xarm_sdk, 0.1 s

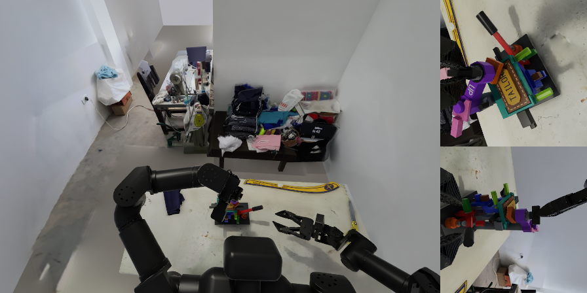R 345 -170 169, 37 89 -28, 92 -39 -1, 38. L 412 27 248, 35 -14 -93, 41 91 2, 10. Camera -62 75 1182, 63 3 -77, 7 -100 1
right.set_servo_cartesian([345.2, -169.8, 169.0, -178.4, -73.9, 65.8])
right.set_gripper_position(343)
left.set_servo_cartesian([412.1, 27.2, 247.7, 179.1, 22.2, 155.3])
left.set_gripper_position(87)

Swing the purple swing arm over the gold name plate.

right.set_servo_cartesian([345.1, -169.7, 169.1, -178.6, -74.0, 65.9])
left.set_servo_cartesian([402.7, 47.8, 247.8, 179.4, 21.9, 139.5])
left.set_gripper_position(0)
